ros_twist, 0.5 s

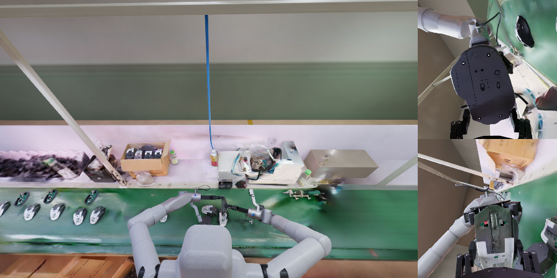R 386 -102 167, 26 97 6, 32 -3 -95, 60. L 435 -67 182, -1 -100 0, 45 0 -89, 63. Camera -73 -7 1254, 70 2 -71, 1 -100 -2

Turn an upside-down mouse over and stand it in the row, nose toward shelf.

right_twist: {linear: {x: 0.016, y: -0.033, z: -0.006}, angular: {x: -0.08, y: 0.00, z: 0.00}}
right_gripper: {position: 0.021}
left_twist: {linear: {x: -0.003, y: 0.063, z: -0.003}, angular: {x: 0.10, y: -0.09, z: -0.07}}
left_gripper: {position: 0.070}
